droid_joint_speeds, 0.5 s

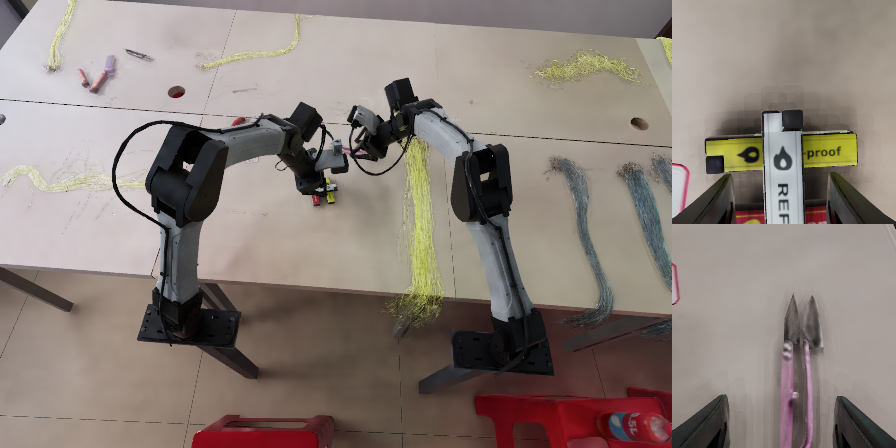R joints 25 151 132 -43 -35 -44, 505 2 34, 11 69 -72, 98 -19 -3, 52. L joints -28 119 84 -39 18 45, 373 85 32, 9 -41 -91, -97 -26 2, 45. Camera -180 15 846, 48 3 -88, 8 -100 1

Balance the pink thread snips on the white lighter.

[0.02, 0.07, -0.03, 0.12, 0.01, 0.03, 0.48, 0.07, -0.26, 0.13, -0.38, -0.02, -0.05, 0.47]
